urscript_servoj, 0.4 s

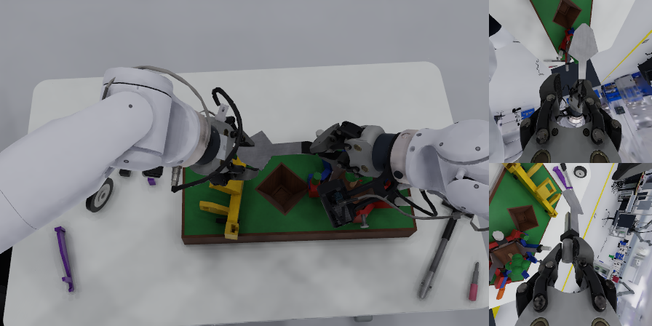R joints 8 -33 -14 -114 -74 -28 8, 464 -74 308, 44 66 -61, 52 36 77, 17. L joints -18 -46 11 -101 -170 43 45, 439 51 340, 16 -51 -84, 95 -17 28, 34. Camera 139 72 1019, 39 -2 -92, -6 -100 0
servoj([0.1393, -0.5732, -0.2436, -1.9859, -1.2836, -0.4911, 0.1390]) # right
rq_move(216) # right
servoj([-0.3084, -0.8085, 0.1850, -1.7563, -2.9632, 0.7464, 0.7836]) # left
rq_move(176) # left

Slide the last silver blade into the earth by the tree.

servoj([0.2277, -0.6139, -0.2746, -1.7331, -1.5053, -0.6742, -0.2100]) # right
rq_move(255) # right
servoj([-0.2371, -0.8423, 0.1635, -1.7391, -2.8498, 0.6944, 0.6762]) # left
rq_move(174) # left
